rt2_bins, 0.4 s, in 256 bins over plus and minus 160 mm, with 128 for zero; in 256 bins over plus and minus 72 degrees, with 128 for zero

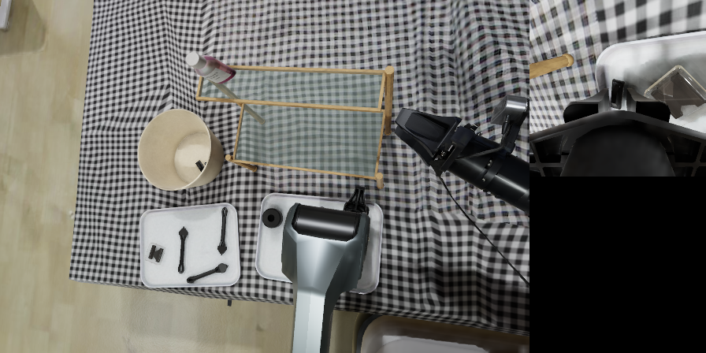R 451 187 371, 50 86 -2, 1 2 100, 51. L 326 265 20, 36 -4 -93, -91 17 -37, 22. Camera 296 211 931, 11 31 -95, 8 -95 -30

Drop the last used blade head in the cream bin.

0 128 128 128 128 128 128 107 128 128 129 129 128 128 255
